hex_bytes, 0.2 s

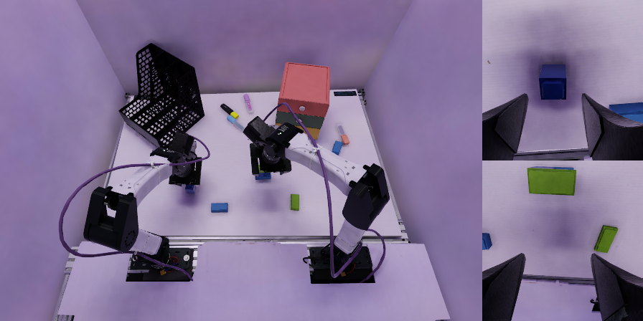R 76 803 440, -2 94 34, 100 0 7, 74. L -218 892 446, 3 94 33, 100 -1 -7, 60. Camera 952, -2 86 52, 100 2 0

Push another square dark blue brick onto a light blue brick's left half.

8008008008008008001A67EF800848800800800493
